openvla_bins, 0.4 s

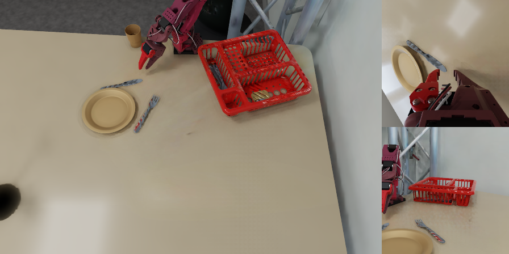R -156 -201 890, -47 68 56, 64 -17 75, 22. Camera 740, 0 -45 -89

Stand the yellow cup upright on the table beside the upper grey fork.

128 128 127 127 127 129 50
